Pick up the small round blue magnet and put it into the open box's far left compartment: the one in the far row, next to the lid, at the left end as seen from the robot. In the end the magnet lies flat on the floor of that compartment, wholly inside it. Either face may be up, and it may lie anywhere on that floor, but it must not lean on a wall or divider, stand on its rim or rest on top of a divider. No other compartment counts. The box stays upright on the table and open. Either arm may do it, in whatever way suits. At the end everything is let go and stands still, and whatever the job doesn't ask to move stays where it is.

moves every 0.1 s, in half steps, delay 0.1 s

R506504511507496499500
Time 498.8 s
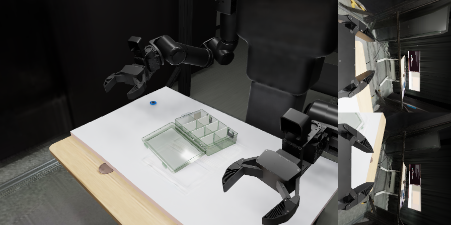C532 R450613455451526417414499551094e555608547 L527611339422525443442501581095e638612427

R513508521514494498500
R522510540524490495500e473468571
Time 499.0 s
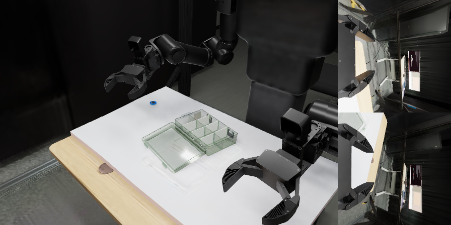C532 R451613456452529417413498549094e554607549 L527611339422525443442501581095e638612427

R532514551531486494500e467458584
R531514559537486496500
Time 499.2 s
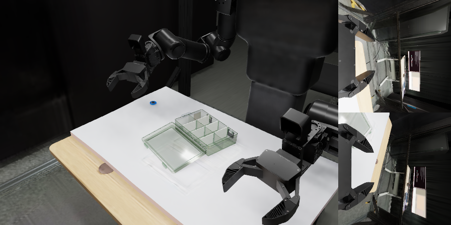C532 R454615460457537418411496545094e551604555 L527611339422525443442501581095e638612427

R535514555535484496500
R533510554533484495500
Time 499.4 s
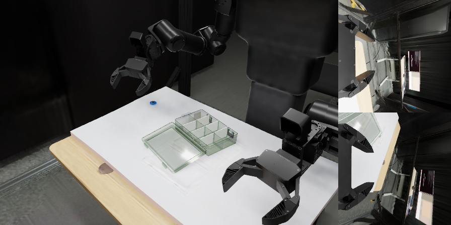C532 R457616466462548421408492540094e548599562 L527611339422525443442501581095e638612427

R531512558533486495500
R532512556535486496493
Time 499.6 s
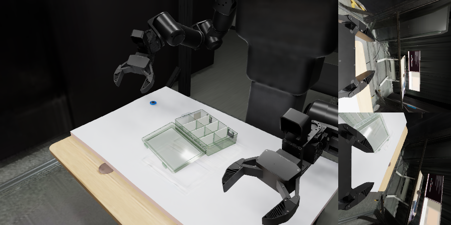C532 R461618471467558425406490533094e544595568 L527611339422525443442501581095e638612427

R532512556535484496493
R532512556533484495488
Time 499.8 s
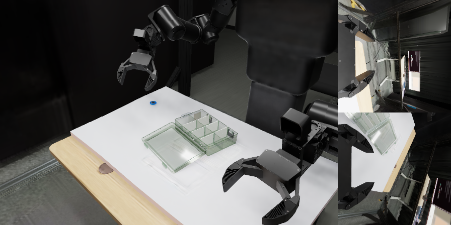C532 R464619477472567431404488527092e541590573 L527611339422525443442501581095e638612427

R531514558535486496491
R532518556536486494488
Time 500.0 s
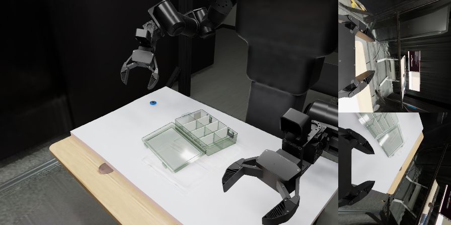C532 R467621482477575438403487520086e537584577 L527611339422525443442501581095e638612427

R533518554534484493491
R531522553534484493488
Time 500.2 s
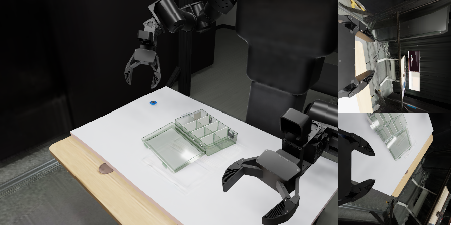C532 R470622487481581445402487515081e534579580 L527611339422525443442501581095e638612427

R531526553535484496491
R530530550535484496488
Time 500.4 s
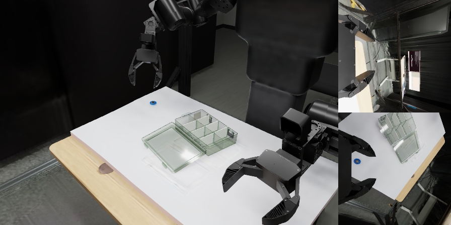C532 R474625493487589457401489507073e529572583 L527611339422525443442501581095e638612427

R532534551534484493492
R529540548534484493492
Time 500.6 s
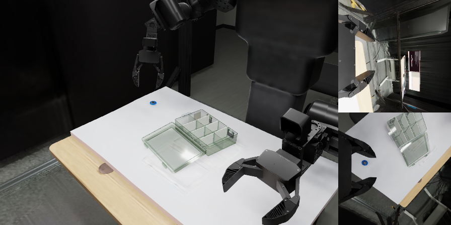C532 R476627497489593464401489502068e526567584 L527611339422525443442501581095e638612427

R527544543534486493495
R517530527522492494500
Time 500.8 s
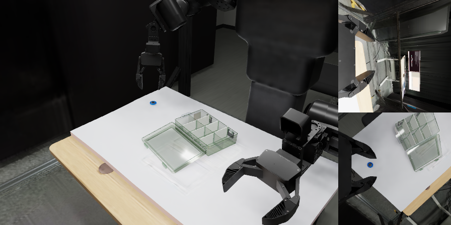C532 R480632503494597478401492493062e520561584 L527611339422525443442501581095e638612427

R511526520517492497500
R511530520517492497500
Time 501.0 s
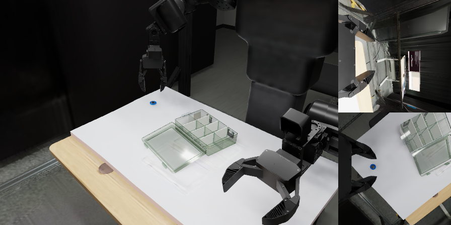C532 R481635505496599485401495490061e516558583 L527611339422525443442501581095e638612427

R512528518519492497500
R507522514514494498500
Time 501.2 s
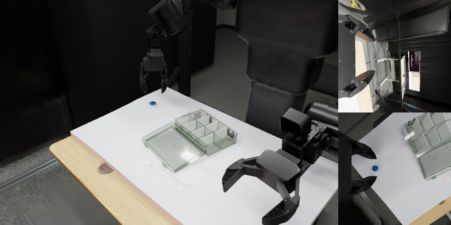C532 R483638507498600491401497487060e513556581 L527611339422525443442501581095e638612427

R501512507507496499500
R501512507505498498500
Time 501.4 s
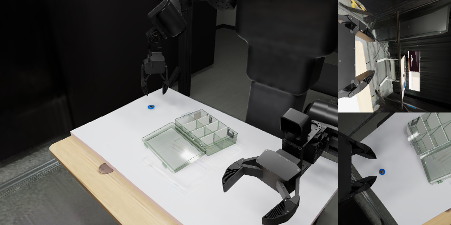C532 R483640508499600495401498485060e510555580 L527611339422525443442501581095e638612427

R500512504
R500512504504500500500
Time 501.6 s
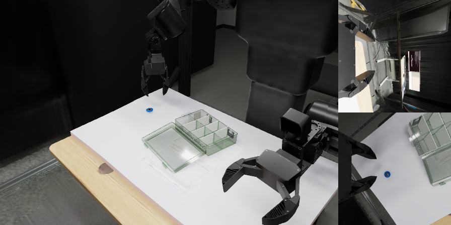C532 R484641509499600496401499484060e510555579 L527611339422525443442501581095e638612427

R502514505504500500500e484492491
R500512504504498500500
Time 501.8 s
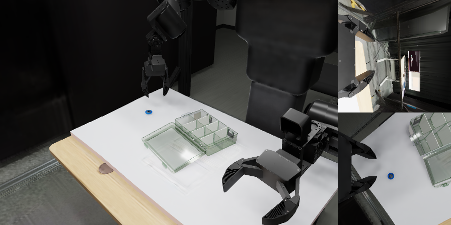C532 R484642509500600497401499484060e509555579 L527611339422525443442501581095e638612427

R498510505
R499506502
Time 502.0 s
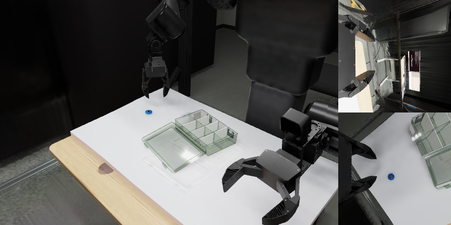C532 R484643510500600499401500483060e507554578 L527611339422525443442501581095e638612427

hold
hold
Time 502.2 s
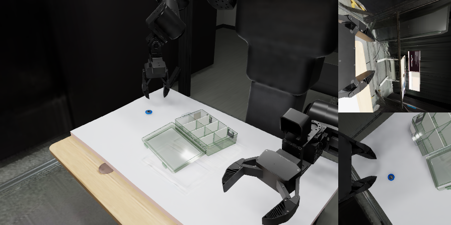C532 R484644510500600499401500483060e507554577 L527611339422525443442501581095e638612427

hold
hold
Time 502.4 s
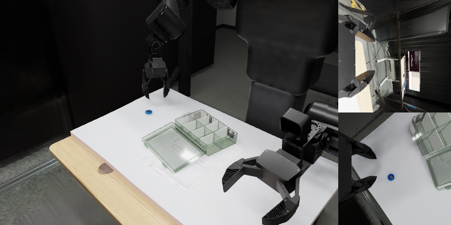C532 R484644510500600499401500483060e507554577 L527611339422525443442501581095e638612427

R492500483
R484500467
R475498454
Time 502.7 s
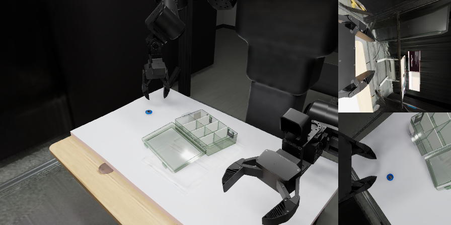C532 R484645508501600500401501483060e505554575 L527611339422525443442501581095e638612427

R476500456
R480500461
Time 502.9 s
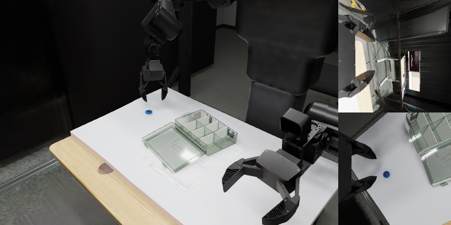C532 R482645504500600500401500483060e501555571 L527611339422525443442501581095e638612427

R486502468
R491502472
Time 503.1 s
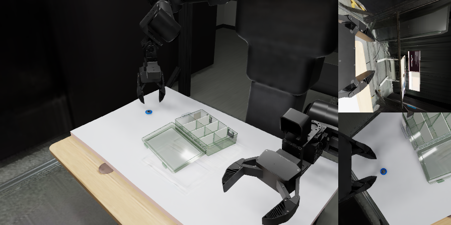C532 R480645500500600500401500483060e499556568 L527611339422525443442501581095e638612427

R492504479
R495506482
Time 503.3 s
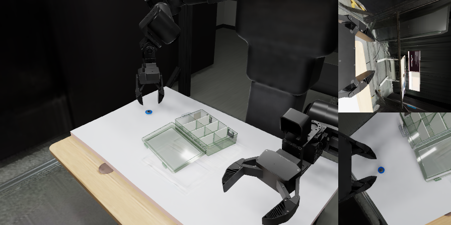C532 R479645498500600500401500483060e498558566 L527611339422525443442501581095e638612427

R496506485
R496504485
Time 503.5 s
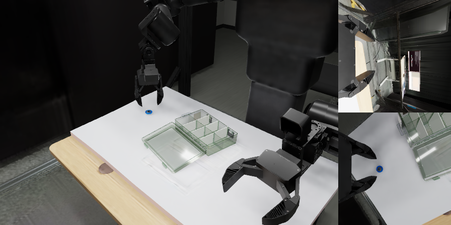C532 R478645496500600500401500483060e497559565 L527611339422525443442501581095e638612427

R496504485
R497504488
